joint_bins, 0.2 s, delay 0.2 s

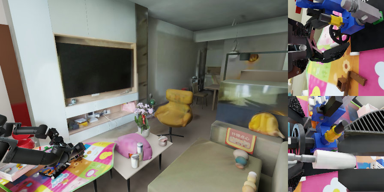R joints -57 -26 78 -54 -29 10 75, 421 -56 48, -38 65 -66, 92 16 -37, 72. L joints -67 33 -80 -80 -137 -22 48, 484 -42 171, -8 -78 -62, 100 -3 -9, 13. Camera -243 -1218 1021, 89 39 -24, 41 -91 0

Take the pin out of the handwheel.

128 128 128 127 127 128 127 255 128 128 128 128 128 128 128 0
